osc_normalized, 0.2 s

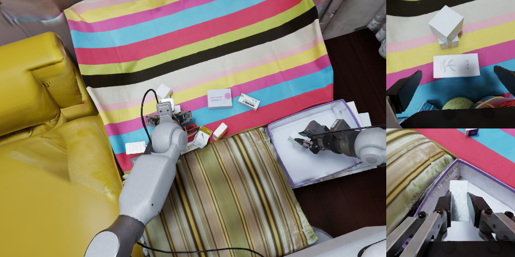R 385 -168 88, 41 29 -86, 58 -81 0, 24. L 611 214 63, 49 -10 -86, -20 -98 0, 100. Camera 196 259 1363, 25 -8 -97, -32 -95 0

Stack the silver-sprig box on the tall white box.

[-0.008, -0.034, -0.121, 0.001, -0.001, 0.001, 0.72, 0.030, -0.012, -0.111, 0.006, 0.010, -0.013, -1.00]
